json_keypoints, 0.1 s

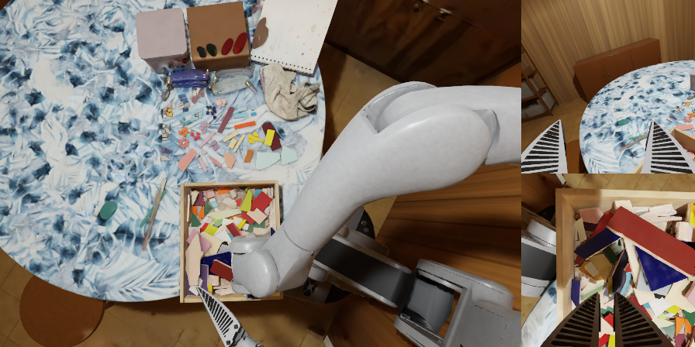R 401 73 115, 0 1 -100, 87 49 1, 19. L 471 227 392, 93 -1 -37, -13 -95 -30, 119. Camera 429 -25 954, 5 -11 -99, -90 -44 0
{"right": {"points": [400.4, 71.4, 234.7, 383.9, 63.1, 114.6, 417.9, 82.5, 114.9]}, "left": {"points": [359.0, 228.1, 436.7, 461.7, 161.2, 371.7, 479.5, 292.7, 413.1]}}

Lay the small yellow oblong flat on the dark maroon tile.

{"right": {"points": [400.6, 72.9, 233.1, 383.7, 64.1, 112.9, 419.2, 84.6, 113.4]}}
